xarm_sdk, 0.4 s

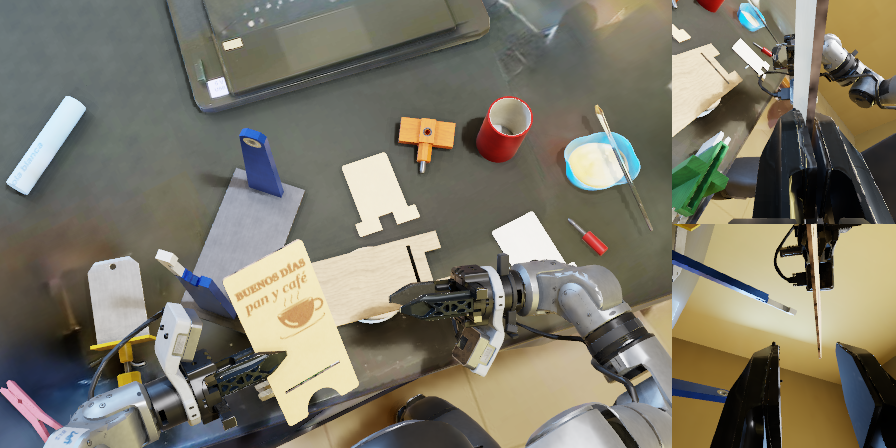R 205 -112 161, 35 92 20, -52 2 85, 30. L 219 37 195, -7 -98 -20, -67 -10 74, 3. Camera 96 35 979, 26 -15 -95, -49 -87 0
right.set_servo_cartesian([205.2, -111.8, 161.3, 77.1, 28.9, 153.0])
right.set_gripper_position(324)
left.set_servo_cartesian([219.0, 37.0, 194.9, 105.2, -40.0, -14.1])
left.set_gripper_position(31)

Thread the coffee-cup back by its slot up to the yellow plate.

right.set_servo_cartesian([211.4, -85.7, 171.1, 72.9, 35.2, 156.8])
right.set_gripper_position(332)
left.set_servo_cartesian([219.1, 36.9, 195.1, 105.2, -40.0, -14.1])
left.set_gripper_position(0)
